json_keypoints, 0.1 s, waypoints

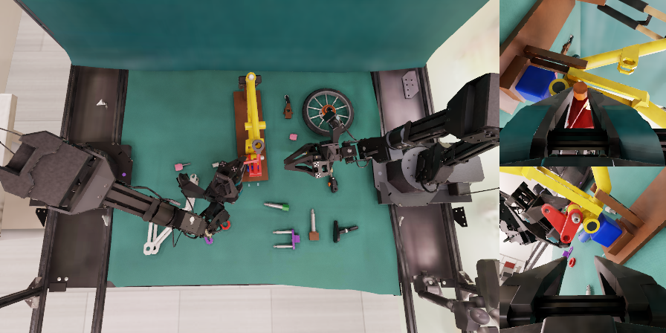R 14 -94 103, -14 97 -20, 57 -9 -81, 32. L 19 33 117, 86 -43 -27, 30 2 95, 15. Camera -150 25 793, 22 -2 -97, 0 -100 2
{"right": {"points": [30.3, -210.3, 128.0, -1.4, -91.7, 124.6, 28.4, -96.4, 82.4]}, "left": {"points": [-84.6, 84.9, 149.1, 23.9, 33.0, 133.7, 13.2, 32.4, 100.3]}}

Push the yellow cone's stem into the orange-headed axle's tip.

{"right": {"points": [43.8, -234.8, 130.3, 7.4, -119.6, 108.4, 46.0, -125.7, 74.0]}, "left": {"points": [-85.0, 84.8, 149.5, 21.5, 33.5, 126.7, 15.5, 33.2, 107.6]}}
